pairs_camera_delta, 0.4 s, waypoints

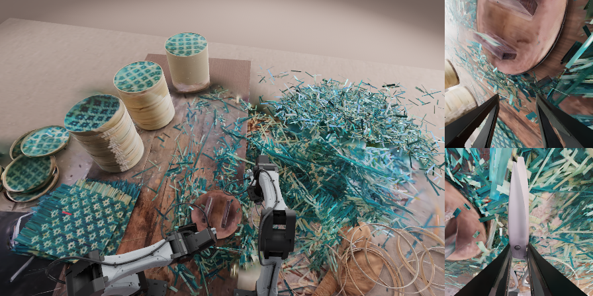R 158 230 1035, -1 61 80, 97 -20 17, 26. L -123 342 934, -3 4 100, 21 98 -3, 58. Camera 1111, 0 -57 -82

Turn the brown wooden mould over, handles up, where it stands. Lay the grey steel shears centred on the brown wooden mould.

R: position x=-56 y=-8 z=-23 rotation rx=+1.1 ry=-11.3 rz=-15.9 grip=-26 | L: position x=-65 y=-20 z=-8 rotation rx=-1.3 ry=-6.4 rz=-17.6 grip=-5
